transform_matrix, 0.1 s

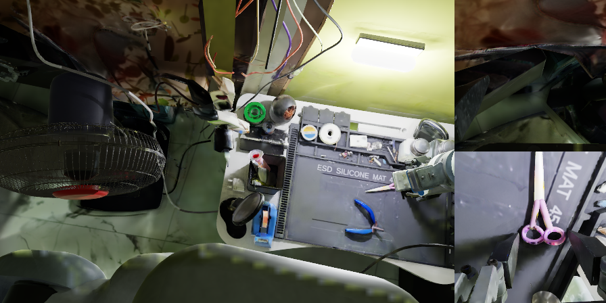R 352 -347 15, 6 3 -100, 91 41 6, 50. L 424 564 161, 50 -30 -82, -51 -86 0, 101. Camera 107 36 974, 23 5 -97, 21 -98 0
right matrix: -0.414 0.908 0.056 0.352 0.910 0.413 0.029 -0.347 0.004 0.063 -0.998 0.015; gripper: 0.050
left matrix: 0.704 -0.507 0.497 0.424 -0.412 -0.862 -0.295 0.564 0.578 0.003 -0.816 0.161; gripper: 0.101

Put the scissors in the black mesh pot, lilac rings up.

right matrix: -0.413 0.910 0.042 0.346 0.911 0.413 0.023 -0.349 0.003 0.048 -0.999 0.013; gripper: 0.052
